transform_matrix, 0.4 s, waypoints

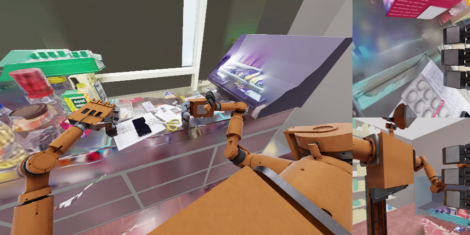R 428 -352 146, -90 40 20, -10 -62 78, 68, tips -130 -46 138, -169 -123 131, -148 -153 129, -123 -179 116. L 648 68 35, 1 14 -99, 97 22 4, 71, tips -131 54 133, -164 134 126, -140 163 127, -113 186 116. Base. Head -28 38. Camera 77 -25 472, 70 -38 -61, -48 -88 0
right matrix: -0.433 -0.097 -0.896 0.428 -0.681 -0.616 0.396 -0.352 -0.590 0.782 0.200 0.146; gripper: 0.068; thumb: -0.130 -0.046 0.138; index: -0.169 -0.123 0.131; middle: -0.148 -0.153 0.129; ring: -0.123 -0.179 0.116
left matrix: -0.225 0.974 0.006 0.648 0.965 0.222 0.141 0.068 0.136 0.037 -0.990 0.035; gripper: 0.071; thumb: -0.131 0.054 0.133; index: -0.164 0.134 0.126; middle: -0.140 0.163 0.127; ring: -0.113 0.186 0.116
base: 0.000 0.000 0.000
head: -0.490 0.657

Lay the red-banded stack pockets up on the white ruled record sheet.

right matrix: -0.434 -0.099 -0.896 0.428 -0.680 -0.616 0.397 -0.352 -0.591 0.781 0.200 0.146; gripper: 0.067; index: -0.170 -0.123 0.131; middle: -0.148 -0.154 0.129; ring: -0.123 -0.178 0.116
left matrix: -0.226 0.974 0.012 0.615 0.965 0.223 0.137 0.037 0.130 0.043 -0.991 0.086; thumb: -0.131 0.055 0.133
head: -0.487 0.657
